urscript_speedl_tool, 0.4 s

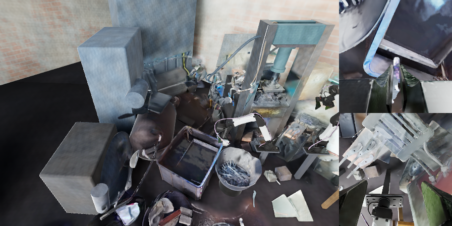R 1466 1078 1445, 4 88 48, 100 -1 -6, 87. L 491 1348 1251, -19 96 -19, -98 -19 1, 10. Camera 1836, 0 62 79, 100 0 0

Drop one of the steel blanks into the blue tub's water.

speedl(in_tool([0.000, 0.000, 0.000, 0.00, 0.00, 0.00]), a=5) # right
rq_move(0) # right
speedl(in_tool([0.079, 0.178, 0.083, -0.11, -0.02, -0.65]), a=5) # left
rq_move(255) # left
